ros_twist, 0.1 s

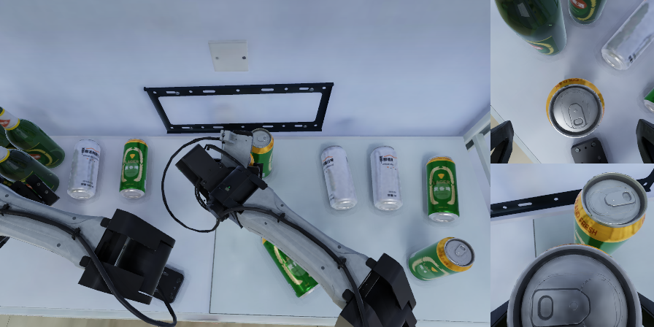R 285 162 153, 67 15 -72, 23 -97 0, 66. L 12 514 205, 13 38 -92, 94 -33 0, 98. Camera -1 3 787, 42 21 -88, 37 -93 -5

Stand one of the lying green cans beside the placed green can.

right_twist: {linear: {x: 0.036, y: -0.020, z: -0.058}, angular: {x: 0.02, y: -0.01, z: -0.07}}
right_gripper: {position: 0.025}
left_twist: {linear: {x: 0.000, y: 0.000, z: 0.000}, angular: {x: 0.00, y: 0.00, z: 0.00}}
left_gripper: {position: 0.098}
